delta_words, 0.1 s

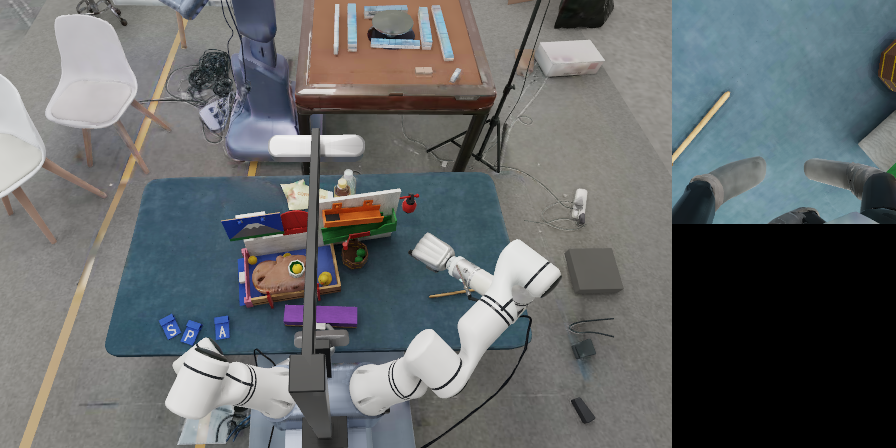R 264 1085 527, -4 99 16, -78 -13 61, 26, tips 2 97 122, -13 120 150, -15 79 83, -30 81 74, -49 81 77. L -54 1247 377, -1 43 90, 100 1 0, 34, tips 5 91 124, 27 122 146, 27 71 84, 38 80 72, 51 86 60. Camera 1290, 0 85 52, 100 0 0

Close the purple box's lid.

R right 0 tipaway 0 open 1t500500500i500500500r500500500l500500500 L down 1 tipaway 0 open 16t501498502i500504501m500500500r500500500
